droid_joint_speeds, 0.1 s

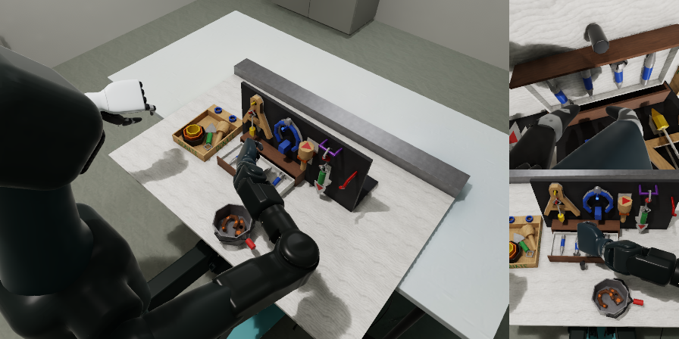R joints -72 -22 73 10 -68 -11 27, 546 44 105, 59 6 -81, 17 96 20, 32, tips -6 66 201, 0 115 198, -12 80 139, -35 88 135, -57 99 133. L joints -34 94 -32 -43 38 5 -23, 383 326 248, 39 15 -91, 83 -49 27, 27, tips -16 83 184, -7 163 173, 5 111 123, 28 117 119, 51 127 115. Camera 28 -422 942, 47 43 -77, 67 -74 0

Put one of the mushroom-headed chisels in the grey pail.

[-0.16, 0.35, 0.12, 0.41, 0.01, -0.13, 0.11, 0.59, 0.000, 0.000, 0.000, 0.000, 0.000, 0.000, 0.000, 0.000, 0.000, 0.000, 0.000, 0.000, 0.000, 0.000, 0.000, 0.04, 0.20, 0.03, 0.03, -0.11, -0.01, 0.05, 0.65, 0.000, 0.000, 0.000, 0.000, 0.000, 0.000, 0.000, 0.000, 0.000, 0.000, 0.000, 0.000, 0.000, 0.000, 0.000]
